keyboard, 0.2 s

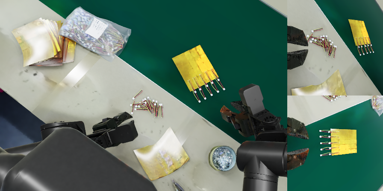R 277 1057 185, -21 87 45, 91 0 42, 23. L -45 1104 148, 45 79 41, 34 27 -90, 10. Camera 1164, 0 98 21, 100 0 0

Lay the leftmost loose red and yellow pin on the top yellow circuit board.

L> a1 f2 w33 k9 q11 l2
